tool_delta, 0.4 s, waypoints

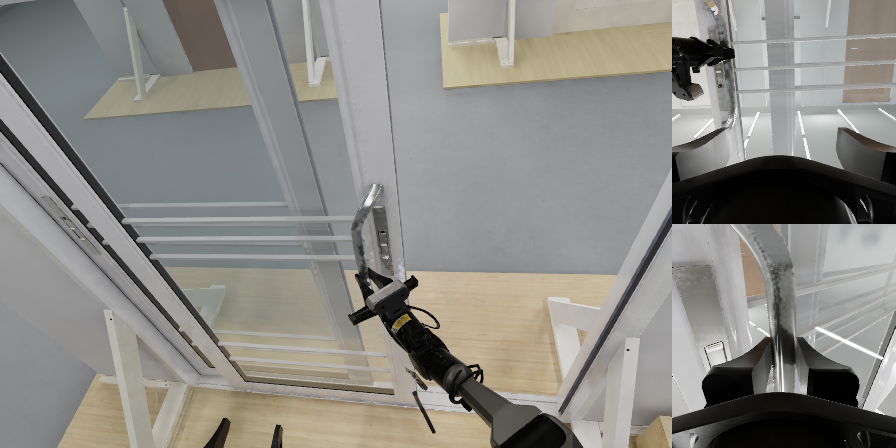R -71 773 561, -49 -9 86, -87 0 -50, 21. L -265 712 234, 16 0 99, -99 -3 16, 86. Camera 1683, -13 72 68, 99 17 0

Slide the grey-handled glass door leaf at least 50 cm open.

R498516513498501500479 L500500500
